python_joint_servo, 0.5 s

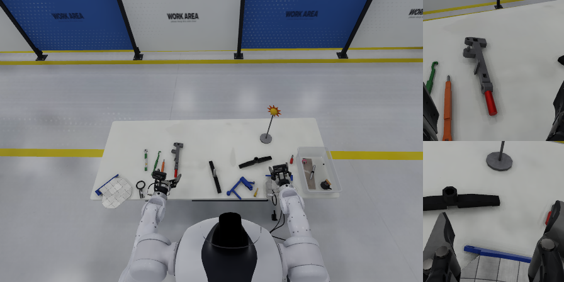R joints -92 -66 89 -104 -76 -1 13, 508 -306 163, 97 11 -23, 15 -98 16, 89. L joints 100 -65 -91 -104 69 -7 1, 472 295 168, 97 -22 -11, -22 -98 -2, 119. Camera -94 26 1335, 55 3 -84, 2 -100 -3
right.servo_j([-1.612, -1.153, 1.548, -1.819, -1.327, -0.022, 0.229])
right.gripper.move(0.089)
left.servo_j([1.741, -1.126, -1.590, -1.818, 1.205, -0.125, 0.009])
left.gripper.move(0.119)

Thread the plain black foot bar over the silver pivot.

right.servo_j([-1.379, -1.180, 1.438, -1.714, -1.263, -0.061, 0.599])
right.gripper.move(0.046)
left.servo_j([1.753, -1.121, -1.544, -1.793, 1.050, -0.319, 0.046])
